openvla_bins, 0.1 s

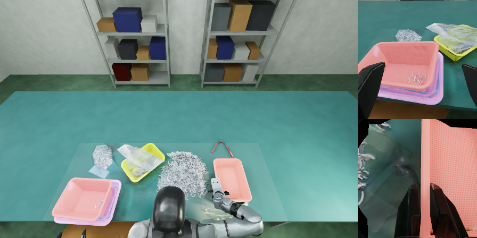R 242 418 969, 21 -5 98, 95 -21 -22, 9. L -418 453 619, -12 -54 83, 99 -4 11, 82. Camera 1082, 0 -66 -75

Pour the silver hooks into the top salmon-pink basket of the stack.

129 132 130 128 128 128 0 128 128 128 128 128 128 255
